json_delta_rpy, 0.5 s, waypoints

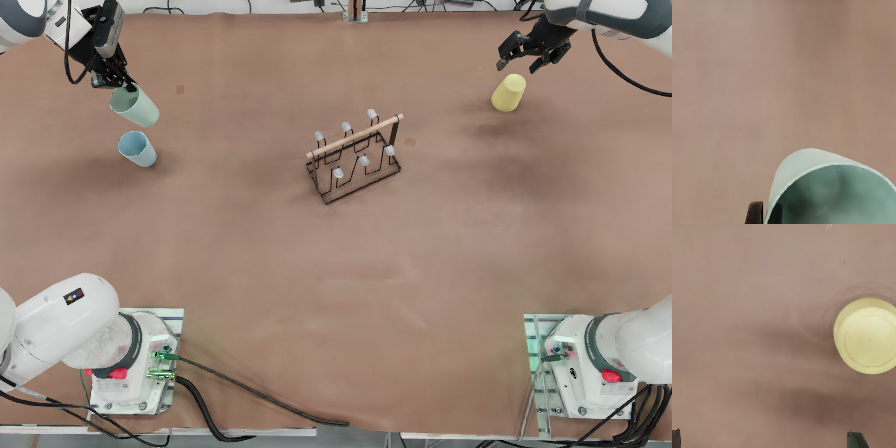R 626 -380 195, -1 25 -97, 10 -96 -25, 85. L 540 508 269, -5 -24 -97, -100 -2 6, 3. Camera -45 25 1040, 32 3 -95, 0 -100 -3

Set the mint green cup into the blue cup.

{"right": {"position": {"x": 44.4, "y": -44.4, "z": -50.3}, "rotation": {"roll": -12.6, "pitch": -0.5, "yaw": -1.9}}, "left": {"position": {"x": -8.6, "y": 70.7, "z": -50.2}, "rotation": {"roll": 11.7, "pitch": 2.6, "yaw": -1.9}, "grip": 0.00}}
